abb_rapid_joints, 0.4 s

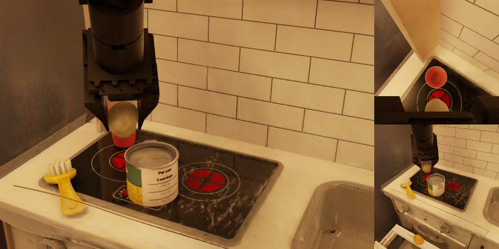R joints 7 97 73 -34 -16 -22, 391 81 66, 48 34 -81, 57 -82 -1, 37. Camera -80 -247 345, 80 40 -44, 45 -90 0
MoveAbsJ [7.3,97.2,73.5,-33.6,-16.1,-22.3], vmax, fine, tool0;
g_MoveTo 36.5;

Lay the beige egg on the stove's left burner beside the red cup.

MoveAbsJ [5.8,102.8,74.0,-30.1,-18.7,-26.8], vmax, fine, tool0;
g_MoveTo 31.2;
